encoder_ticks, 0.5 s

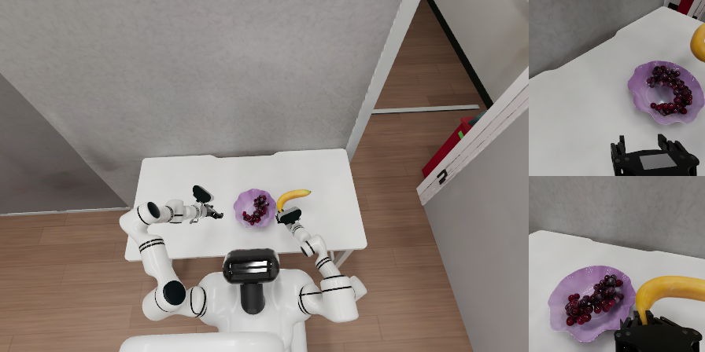R joints 10 115 -116 -83 11 30 11, 446 -118 121, 72 30 -63, 39 -92 1, 13. L joints -77 -70 24 -75 119 8 -58, 450 195 149, 40 -31 -86, -62 -78 0, 58. Camera -126 -43 1468, 50 0 -87, -2 -100 -1
2159,3361,728,1101,2169,2390,2178,13,1176,1255,2325,1190,3402,2139,1392,58

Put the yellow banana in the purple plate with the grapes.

2346,3303,676,1068,2287,2569,2174,0,1176,1255,2325,1190,3402,2139,1392,60
